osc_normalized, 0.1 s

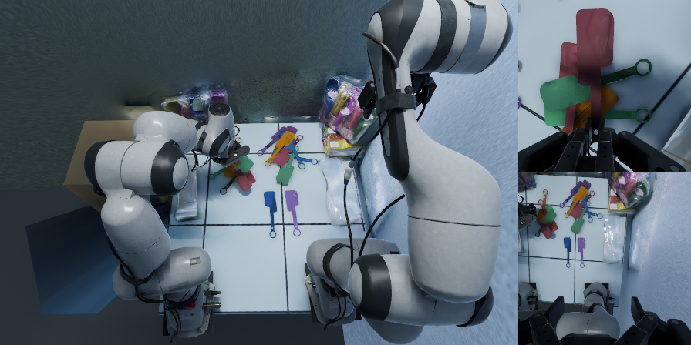R 271 -321 614, 0 0 -100, 0 -100 0, 90. L 502 104 68, 2 2 -100, -53 85 1, 13. Camera -171 4 1183, 48 -2 -88, -7 -100 -1

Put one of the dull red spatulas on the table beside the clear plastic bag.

[0.000, 0.000, 0.000, 0.000, 0.000, 0.000, -1.00, 0.001, 0.002, 0.000, 0.000, 0.000, 0.000, 1.00]
